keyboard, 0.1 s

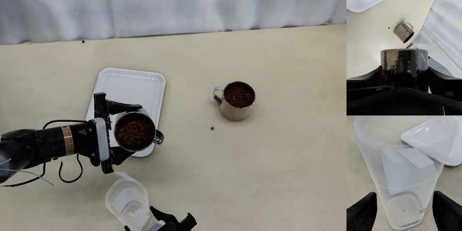R -63 715 139, -54 48 70, 79 0 61, 57. L -77 638 316, 88 32 36, -5 -67 74, 79. Camera 820, 0 88 48, 100 0 0

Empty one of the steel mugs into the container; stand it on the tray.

R> x1 L> a4 r4 s7 i2 e1 j1 x41
